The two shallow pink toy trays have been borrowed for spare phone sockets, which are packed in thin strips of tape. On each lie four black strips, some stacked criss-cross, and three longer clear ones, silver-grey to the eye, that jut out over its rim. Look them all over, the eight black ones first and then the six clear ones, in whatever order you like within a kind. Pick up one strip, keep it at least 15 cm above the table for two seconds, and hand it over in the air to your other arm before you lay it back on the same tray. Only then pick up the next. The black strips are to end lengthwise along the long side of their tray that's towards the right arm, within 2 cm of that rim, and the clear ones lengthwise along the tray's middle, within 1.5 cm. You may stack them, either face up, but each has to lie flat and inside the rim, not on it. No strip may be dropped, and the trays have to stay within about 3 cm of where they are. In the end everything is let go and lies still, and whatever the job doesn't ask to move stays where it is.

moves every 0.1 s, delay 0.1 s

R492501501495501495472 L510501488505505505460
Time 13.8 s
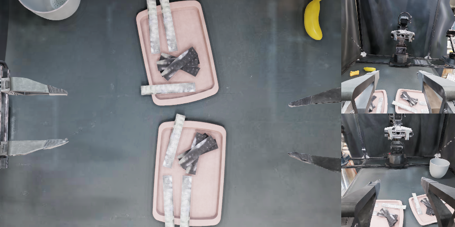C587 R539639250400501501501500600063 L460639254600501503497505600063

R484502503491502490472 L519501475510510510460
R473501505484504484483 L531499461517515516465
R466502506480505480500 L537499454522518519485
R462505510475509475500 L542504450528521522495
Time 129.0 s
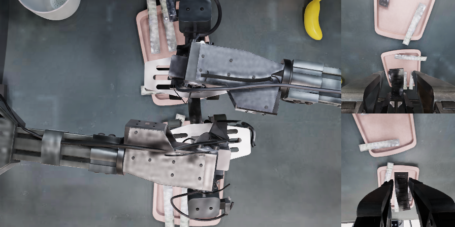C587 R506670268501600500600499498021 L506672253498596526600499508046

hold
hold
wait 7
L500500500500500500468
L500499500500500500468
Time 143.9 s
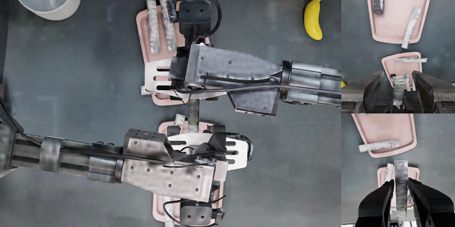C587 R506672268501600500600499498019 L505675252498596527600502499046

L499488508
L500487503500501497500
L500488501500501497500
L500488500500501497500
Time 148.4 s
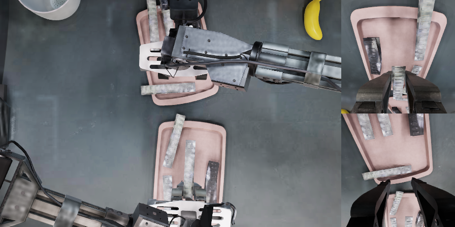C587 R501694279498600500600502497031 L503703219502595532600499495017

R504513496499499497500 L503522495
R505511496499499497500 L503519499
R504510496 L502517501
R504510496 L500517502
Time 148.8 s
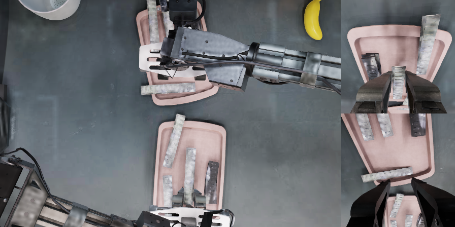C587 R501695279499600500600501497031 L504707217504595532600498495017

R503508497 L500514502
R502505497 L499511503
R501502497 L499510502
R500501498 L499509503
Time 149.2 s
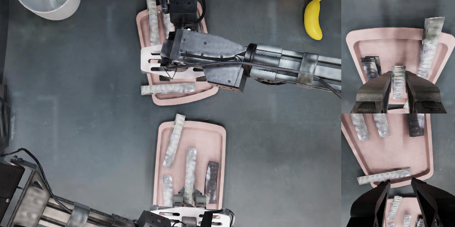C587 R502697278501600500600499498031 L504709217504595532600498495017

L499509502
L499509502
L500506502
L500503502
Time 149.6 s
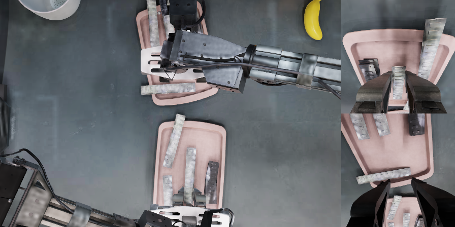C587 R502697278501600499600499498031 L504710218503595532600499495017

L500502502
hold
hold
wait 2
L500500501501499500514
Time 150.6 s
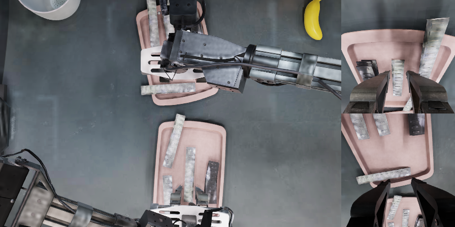C587 R502697278501600499600499498031 L504711218502594533600499495026

hold
R499500494500502501500 L500495499
R498502487500503500500 L500491498
R496505471500506500500 L501479498
R495507460500508500500 L503468498
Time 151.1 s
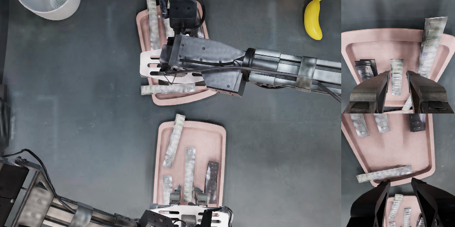C587 R501698274501600499600499494031 L503710218501594534600501496026

R494510451500510500500 L504447505497500498500
R494510447500511500500 L505429510496499497500
R495511449500511500500 L506419518495498497520
R495511453500510499500 L506417522495498498520
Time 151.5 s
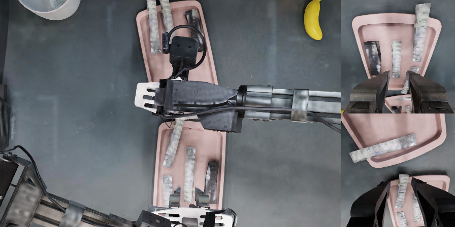C587 R498701256500600500598500481031 L504692221500595532600501497034

R497510464500508499500 L504430519495498498512
R497506475500506500500 L503442515496499498500
R496501488500503501500 L502463507497500498500
R497500497 L501478501498500498500
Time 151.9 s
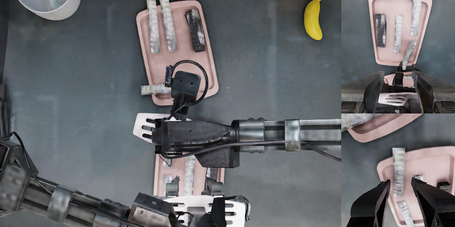C587 R497704245501600500597499475031 L505675228498596528600502499046

R497499501 L501487498499501497500
R498499501 L501490498
R498498501 L501491498
R498498502 L500491498
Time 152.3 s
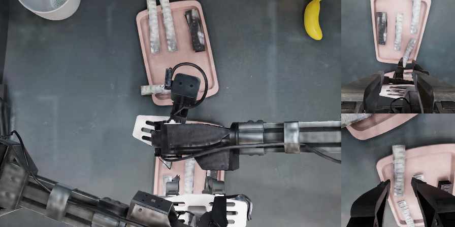C587 R497704245501600500597499475031 L505673228499596528600501500046

R498498501 L499493498
R498498501 L500496498
R499499501 L500498498
L500500498
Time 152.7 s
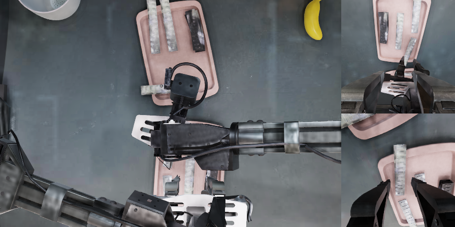C587 R497703245500600500597500474031 L505672228501596527600499499046

hold
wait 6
R500504501
R500507502
R501513502
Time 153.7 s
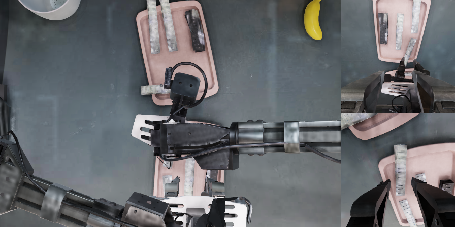C587 R496704245500600500597500474031 L505672227501596527600499499046

R503519501
R503519500
R503516500
R502510500
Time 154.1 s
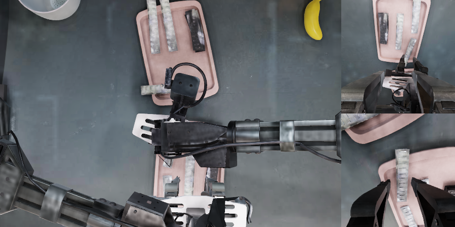C587 R496708246499600500596501474031 L505672227501596527600499499046

R502506500
R502504500
R502503500
R502503500
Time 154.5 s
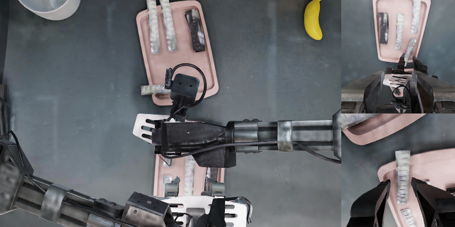C587 R496709246499600500596500474031 L505672227501596527600499499046

R502503500
R502502500
hold
hold
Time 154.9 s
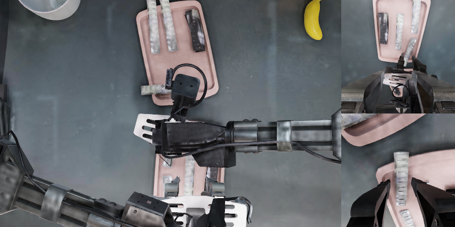C587 R497710246500600500596500474031 L505672227501596527600499499046

hold
hold
R499500500500500500481
R499500500500500500480
R499500500500500500489
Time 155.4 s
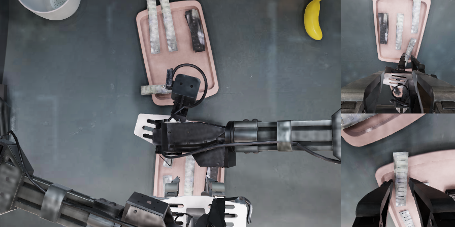C587 R497710246500600500596499474019 L505672227501596527600499499046

R499500500500500500493
R499500500500500500493
R499500500500500500493
R499494499
R499489500
R501475504500499500490
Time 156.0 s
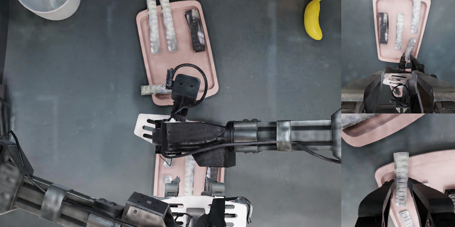C587 R497710246502600500596498474019 L505672227501596527600499499046

R501461508500497501490
R504442521500494503490 L500500502
R507430531500491504490 L500500504
R512427540500489503490 L500502517
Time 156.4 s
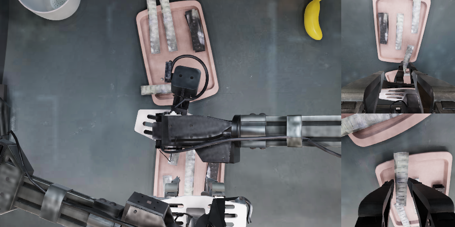C587 R500697251503600500598497482019 L505672227501596527600499499046

R514428544500489503490 L499504531
R513436539500490503490 L499505541
R511443534500491503490 L499506545
R507461519501494502490 L499505535
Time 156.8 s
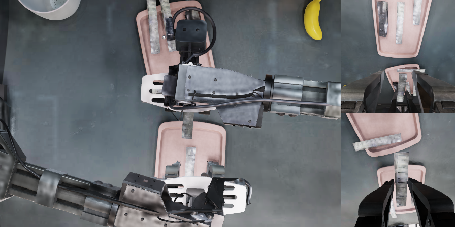C587 R505677265503600499600497495019 L506673238502596527600499498046

R503474509501497503490 L499504523
R500485502501499503490 L498503518
R498488500501499503490 L498502516
R498489500 L498502519
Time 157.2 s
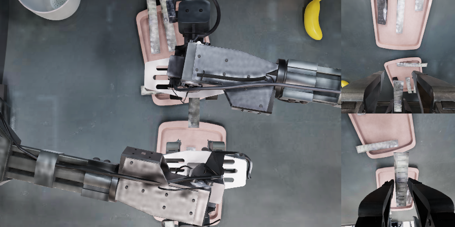C587 R506673268503600499600497497019 L506673244502596527600499498046

R498489500 L498502522
R498490500 L498502522
R498491499 L498502521
R499496499 L498502516
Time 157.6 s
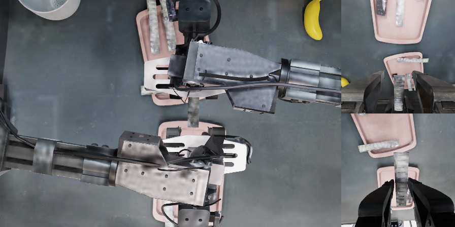C587 R506671268501600500600499498019 L506673251502596527600499498046

R500498499 L498502513
L497502508
L497502505
L497502504
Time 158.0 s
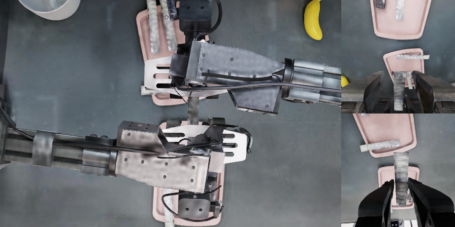C587 R506670268501600500600499498019 L506673253502596527600499498046

L498502503
L498503503
L498503503
L498502503
L499500502
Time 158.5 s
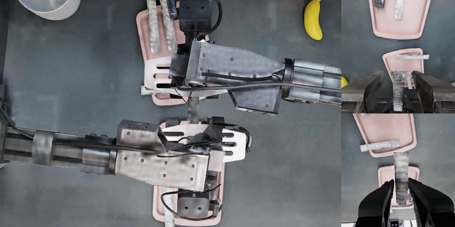C587 R506670268501600500600499498019 L505673254501596527600499498046

hold
hold
hold
L500501500500500501466
L500501500500500501466
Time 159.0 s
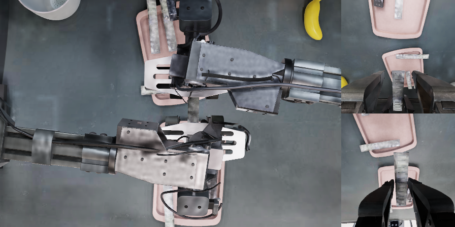C587 R506670268501600500600499498019 L505673254501596527600499498034

L500500500499500500478
L501500500499500500495
L501500500500500500495
L501500500500500500495
L501500500500500500505
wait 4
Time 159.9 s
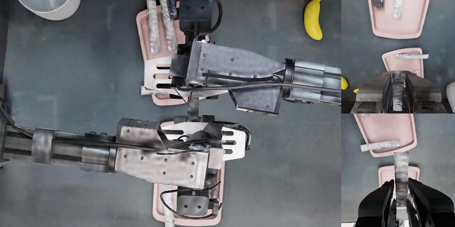C587 R506670268500600500600500498019 L505673254501596527600500498017

hold
R500501500500500500524
R500501500500500500524
R500501500500500500517
L500502499
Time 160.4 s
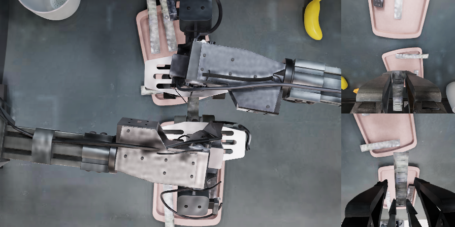C587 R506670268500600500600500498042 L505673254501596527600500498017

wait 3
R500500500
R500499500 L500501500
R500496510 L500506498
R499492520 L500511495
R499500528 L499522483499500500500
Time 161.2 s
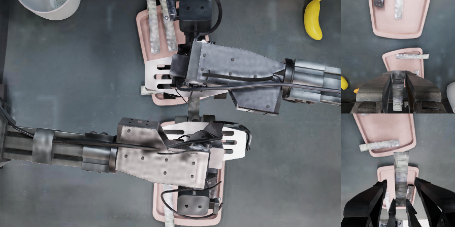C587 R506669269501600500600499500042 L506674254501596527600499498017

R499510534 L497530471498500501500
R498530524 L496538452497502501500
R498545512 L495542441496502501500
R500557504499501499488 L494545435495503501500
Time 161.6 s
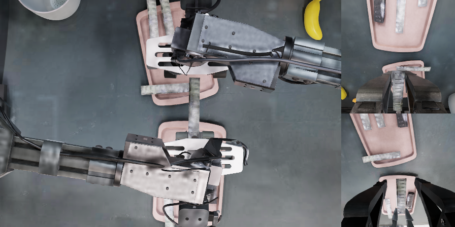C587 R506676277500600500600500498042 L506685242502597524600499498017

R500561502499501499488 L494546433494503501500
R500554501499500499493 L494544439495502501500
R501547502 L494540445496502501500
R501529502 L495533461497501501500
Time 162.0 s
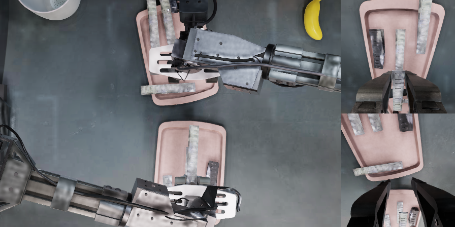C587 R506694277500600500600500499031 L505700221502598518600499495017

R502516502 L496525474
R501507502 L498518487
R501505502 L499515494
R501505502 L498513496
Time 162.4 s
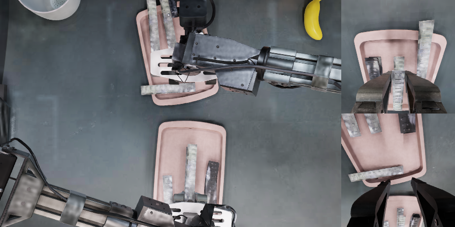C587 R506697277500600500600500499031 L505707215502599517600499495017

R501505502 L496512497
R502503503 L496508497
R501501503 L495506497
R501501501 L496503497
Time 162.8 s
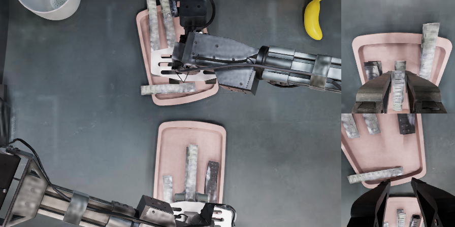C587 R506698277501600499600499498031 L505709215502599517600498495017

L496503497
L496503497
L496503497
L496503498
L497501498
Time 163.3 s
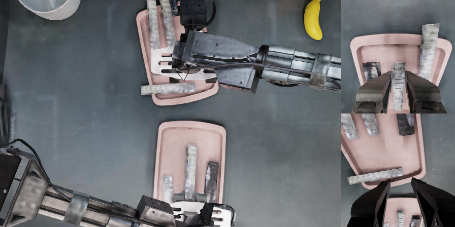C587 R506698278501600499600499498031 L504710215502599517600499495017

hold
hold
hold
hold
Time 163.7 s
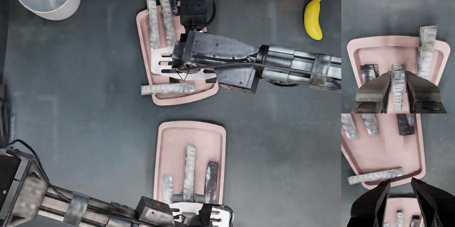C587 R506698278501600499600499498031 L503711215501599517600500495017

hold
hold
hold
L501498500
L501498500
L501498499
L501498499
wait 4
L501498499
L501498500
L501498499
L501498500
L501498499500500500514
L501499500499500500509
L501500500500500500505
hold
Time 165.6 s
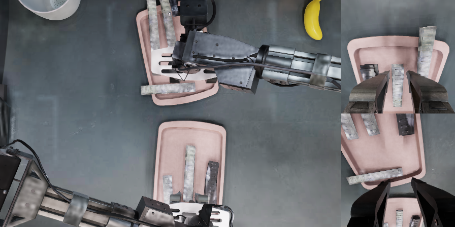C587 R506698278501600499600499498031 L503710214501599516600500495027

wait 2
L499497500
L499492500
L499483500
L498474499
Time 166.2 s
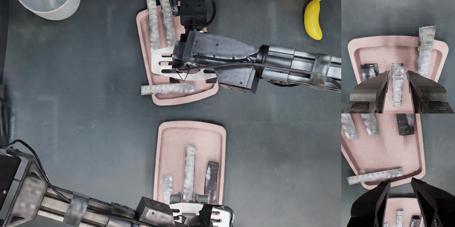C587 R506698278501600499600499498031 L503709214500599517600500495027

R499501493 L491464500
R498502487 L483457502501500499500
R494503470 L473451505502500500520
R491503456500498501500 L465449507503500501520
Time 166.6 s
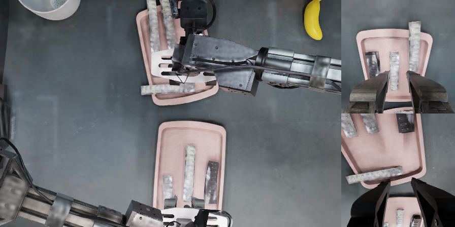C587 R506698274501600499600499497031 L499694215502598517600499495034

R489505441500497500500 L459445509504499501512
R488506433500496500500 L456442510505499501500
R487507427500496500500 L454440510505498501500
R485507424501496501500 L454441510505498501500
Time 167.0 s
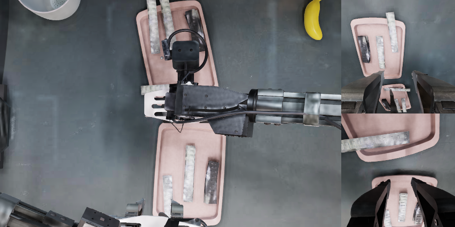C587 R502701252502600499600498500031 L486672217503598521600498496046

R483506424501497501500 L457445510504499501500
R483506425500497501500 L461451510504499502500
R485505433500497501500 L468461509504499502500
R487504440 L475469507504498502500
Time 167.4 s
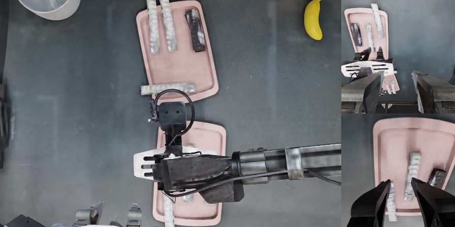C587 R497703226501600500600499504031 L472653220502597525600499497046

R489503453500498501500 L486482504
R490501464 L493492502
R493499480 L499499501
R495498492
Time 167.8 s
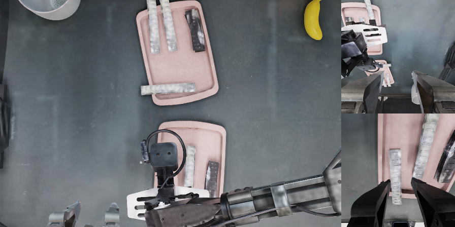C587 R495705212501600500600499506031 L468648221501596527600500498046

R496498498 L501502500
R496498499 L501503500
R496497499 L501503500
R496497499 L501503500
